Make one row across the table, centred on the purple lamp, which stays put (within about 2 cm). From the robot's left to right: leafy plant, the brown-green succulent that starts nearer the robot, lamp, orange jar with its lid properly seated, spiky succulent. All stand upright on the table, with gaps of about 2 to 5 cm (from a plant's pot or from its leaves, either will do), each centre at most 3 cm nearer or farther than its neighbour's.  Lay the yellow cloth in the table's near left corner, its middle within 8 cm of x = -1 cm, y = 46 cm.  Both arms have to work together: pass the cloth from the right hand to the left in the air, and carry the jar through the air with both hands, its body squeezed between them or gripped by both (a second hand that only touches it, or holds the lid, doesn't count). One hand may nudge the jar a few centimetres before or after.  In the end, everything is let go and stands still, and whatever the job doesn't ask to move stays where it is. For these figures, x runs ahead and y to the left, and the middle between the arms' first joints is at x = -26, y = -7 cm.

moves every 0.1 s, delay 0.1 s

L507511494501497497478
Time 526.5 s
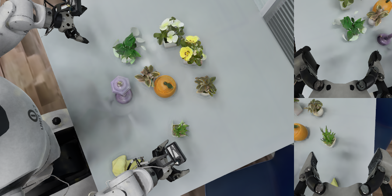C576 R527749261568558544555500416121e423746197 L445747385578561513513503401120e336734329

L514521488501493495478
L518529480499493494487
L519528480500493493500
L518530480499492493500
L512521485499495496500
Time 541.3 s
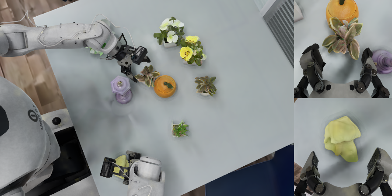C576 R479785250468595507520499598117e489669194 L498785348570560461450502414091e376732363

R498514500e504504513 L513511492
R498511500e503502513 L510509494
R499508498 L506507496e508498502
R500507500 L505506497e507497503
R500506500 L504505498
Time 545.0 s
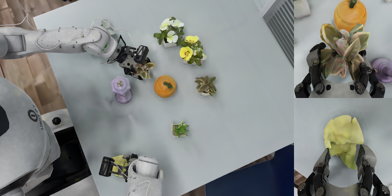C576 R477788250468594507519499598062e490669198 L499784351575561474466502406066e372733361

R500510498500500500494 L475487516499483499490
R501515498499500499495e502507509 L474490512499483499490
R501519497499500499495e503510511 L472493509500483499490
R500500500500500500500 L500500500500500500490
R500500500 L500500500500500500490
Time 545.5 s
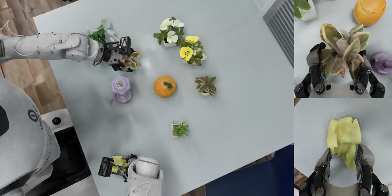C576 R476787250466594507520500598056e490668198 L487781359579561496494502400066e355734356

L499494508501495499490
L496497498
L502496499
L502495499
L502496499
R499499501500500501540 L496497498500496499490
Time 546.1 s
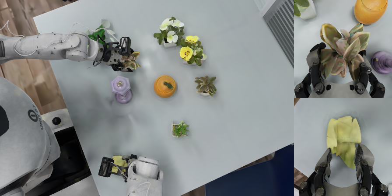C576 R476787250466594507520500598055e490668197 L486781360579561498496502400066e355734355

R500498501500500501540 L488500497500492499490
R499499502500500500536 L479504493499488499490
R498499503500500500517 L474505493499485499490
R497503503500500500507e502498508 L472506491499484499490
R498507501e502500510 L472506490499484499490
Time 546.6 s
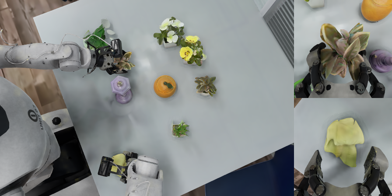C576 R476787251466594507520500598102e490668198 L479782360579560513514503401066e348735348

R500511499 L474507489498485499490
R500513500499500499500 L478507491498487499490
R499510500 L485505493499491500490
R499507501 L492507495500496500490
R501505502 L497508497
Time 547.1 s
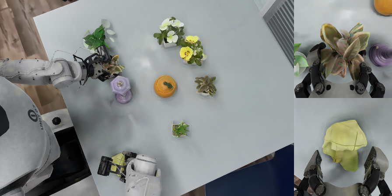C576 R475792251467594506519500598103e491670202 L466786357574560532539501408066e339735335

R500505501 L497511499
R500504501 L497509499500499500490
R500502501 L498505499
L500504499
R501500502 L501505500
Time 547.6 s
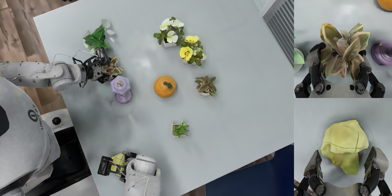C576 R475794251467594506519500598103e491672202 L465790357573560533540501408066e339735334

L501506499
L501505499
L502504499
R500499500500500499460 L502501499
R500500500500500499460 L502499499
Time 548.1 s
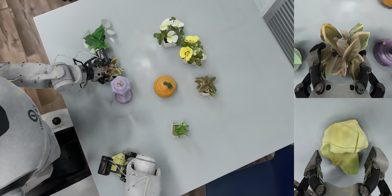C576 R475794251467594506519500598098e491672203 L465792357573559533540502408066e340735333

R500500500500500500463
R501501499500500500475
R500500499500500500491
hold
hold
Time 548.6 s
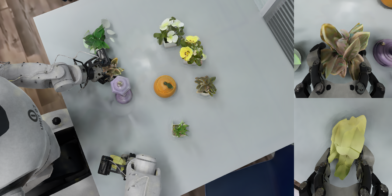C576 R475794251467594507519500598055e491672202 L465792357573559533540501408066e340735333

hold
hold
hold
hold
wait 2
R501498500500500500460 L500502500
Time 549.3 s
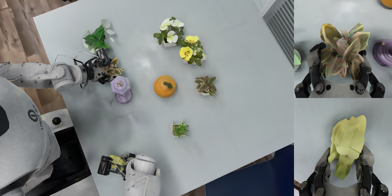C576 R475794251467594507519500598055e491672202 L465792357573559533540501408066e340735333

R501497500500500500460 L500503500
R500498500500500500460 L499503500500500500522
R499499499499500500460 L499502500500500500522
R499495499499500500460 L498502500500500500518
R500491500 L498502500
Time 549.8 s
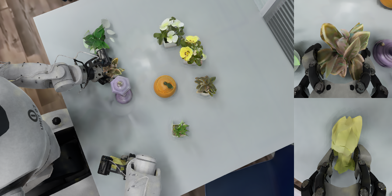C576 R475793251468594506520500598044e491670202 L465792357574559533540501408085e340735333

R500479504 L491495496
R500470507 L484487493
R501479507 L488490496
R502483506 L482485494
R500480505 L473476491
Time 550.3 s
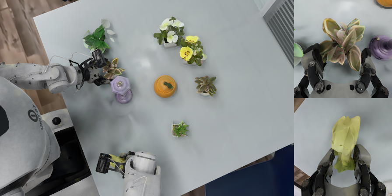C576 R475783253467594506520501598043e490664200 L461789354574559533540501408086e335733332

R501485505 L478481491
R501494503e499490507 L488490496
Re500491510 L493494499
L494495499
L495496499
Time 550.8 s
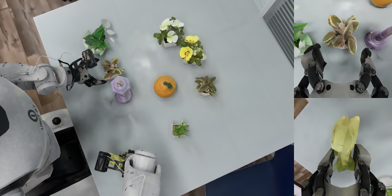C576 R475779254468594506520500598042e490660201 L453782351574559532540501408086e327727332

L495496500
L495496500
L495497500
Re500495507 L497498500
Re500495507 L499499501
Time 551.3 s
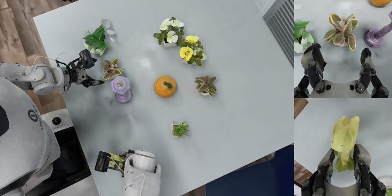C576 R475779254467594506520500598042e490660202 L451780350574559532540501408086e325726332

hold
hold
hold
R506492510501504500490 L504493503499504498508
R511484519501507501490 L508488505499508497508
R516479526501509500490 L511484508500510495505
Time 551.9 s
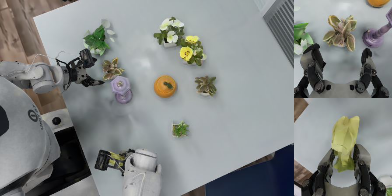C576 R475777256467594508523501597042e489658203 L452779350576559529536499407091e325725334

R516478527501509500490 L512483507499511495500
R517478527502509500490 L511483508499511495500
R517478527502509500490e497485515 L512482508500511494500
R517478527501509500490e496483518 L512483508500511495500
R518478526500509499490 L511484508499510495500
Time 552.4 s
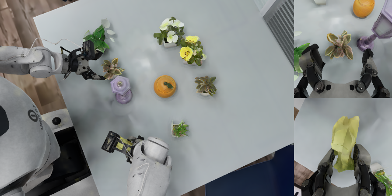C576 R482766270466593515540499592042e488653207 L458771352585552510516494401093e325722344

R518479526501510499490 L511484509499510495500
R516478528502510500490 L511485509499511495500
R516479527501509500490 L512484509500511495500
R515480529501509500490e493486523 L512485509500510495500
R514482531501510500490e492486526 L512484509499510495500
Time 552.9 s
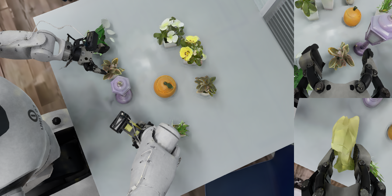C576 R490755283468592523556499583042e486648214 L464762354589544491495491401093e328720354

R515483530500510499490 L512485509499510495500
R513486530500510499490 L514485510500511494500
R511488533501511500490 L514486510499511494500
R509490532501511500490 L513487510499510495500
R507493533501511500490 L512490509499511495500
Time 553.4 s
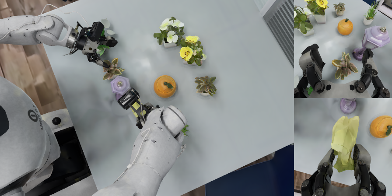C576 R495748298472591529570499571042e484644224 L469755357590536473475490404093e334719362

R505495535501512500490 L512491507499511495500
R504496533501511500490 L511493507499510496500
R503499533501510500490 L511492506498510495500
R502501535501511500490 L511493507498510495500
R501501536501511501490e500513517 L511494508499510495500
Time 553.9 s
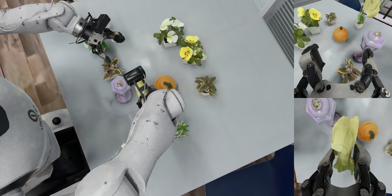C576 R498745317478590537585499552042e481644236 L475750359584526453454491412093e345720370

R500501536501511501490e501515515 L512494508499511495500e527494518
R500501538502512501490 L513493508499511495500e530492519
R498501537501511501490 L512495508500510496500
R499501521500506500490 L508497505499505498500
R499501518501505500490 L509495505498507497500e524476525
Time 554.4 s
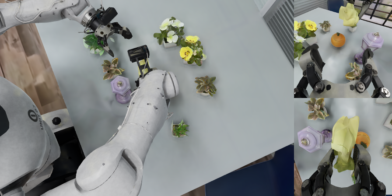C576 R498745334485589542594500535042e480650245 L479747362576519438437494422093e359718377

R501502520501507500490 L510494504498511495500e534460535
R499501521501506501490 L510498510501510497500
R499501512500503500490e501509504 L506501506501505499500
R500501505e503506500 L507499505501506498500
L508497504500509497500e537477510
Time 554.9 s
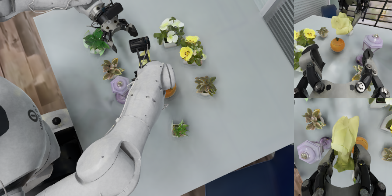C576 R499745341488589544596500527042e479654249 L483745364567512427427497432093e372707387

L510496506500508497500
L508498505501506498500
L505499503500504499500
L505499503500504499500
L505499503500505499500
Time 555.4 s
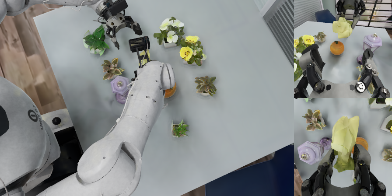C576 R499745341488589544596500527042e479654249 L486743365559508420419500441093e386700389

L506498503500505498500
L506498503500504498500
L504499502
L502500502
Le505497499
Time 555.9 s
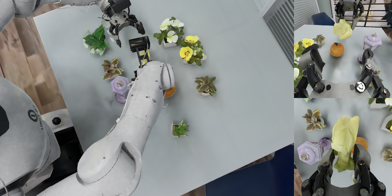C576 R499745341488589544596500526042e479654249 L488742366554506416416502446093e395700386

Le505497499
hold
hold
hold
hold
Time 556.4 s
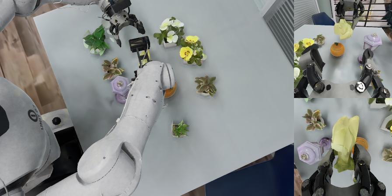C576 R499745341488589544596500526042e479654249 L488742366554506416416502446093e396699386

hold
hold
hold
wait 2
L506498491
L511497482
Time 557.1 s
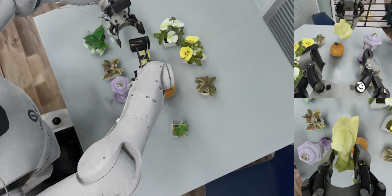C576 R499745341488589544596500526042e479654249 L488742366554506416416502446093e396699386

L513496473
L513497473
L510497478
L508499482e508495499
L508501484e510494499
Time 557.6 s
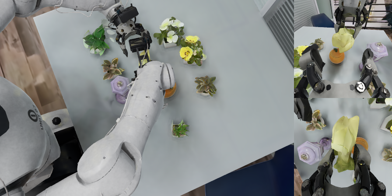C576 R499745341488589544596500526042e479654249 L495741355554505416416502446093e396699386

L506503485
L505501488
L503500493
L503500494
L503500494e508494499
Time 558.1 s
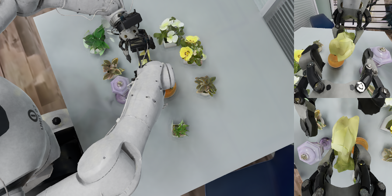C576 R499745341488589544596500526042e479654249 L498741350554506416416502446093e399697386

L503500493e509493499
L501502494
L502501494
L503501494
L502500496500501500460
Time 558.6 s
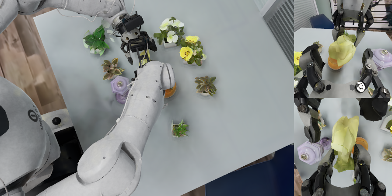C576 R499745341488589544596500526042e479654249 L499741347554506416416502446093e401696386

L500500498500501500460
L500501500500500500460
L499501500500500500460
L499501500500500500460
L499501500501500500461
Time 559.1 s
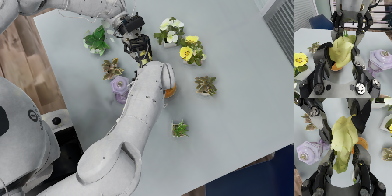C576 R499745341489589544597499526042e479654249 L500741346554505416416502447039e402696385

L499501500501500500461
L500501500500500501461
hold
hold
hold
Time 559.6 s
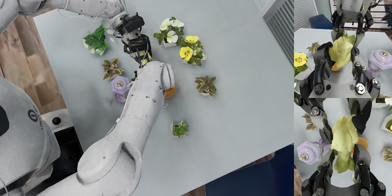C576 R499745341488589544596500526042e479654249 L499741346553506416415502447038e401696385

hold
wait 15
R500499500500500500540
R500499500500500500540
R501499500500501500540
R504500498499501500532
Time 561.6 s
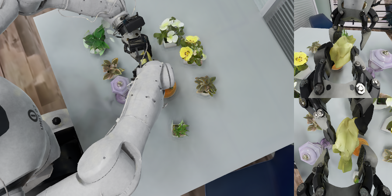C576 R498745342488589544596500527067e479654249 L500742347554506416416502446038e402696385

R504499497499500500519 Le505494500
R503498497500500499509 Le506492500
R504487490 L491500512
R506475484 L484499524
R509479488500505502460 L478502532501497501490
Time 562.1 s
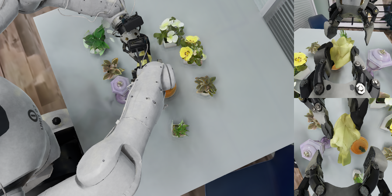C576 R499741339488589544596500527099e479652247 L497741349553506415415502447037e401694386

R508491493501509504460e507499486 L475503529501495501490
R508498493501509505460e508504487 L472502526501494501490
R504500495501506504460 L481502516500496502490
R505503497500507503460 L480502514500495502490
R505505497500510505460 L474502516500492502490
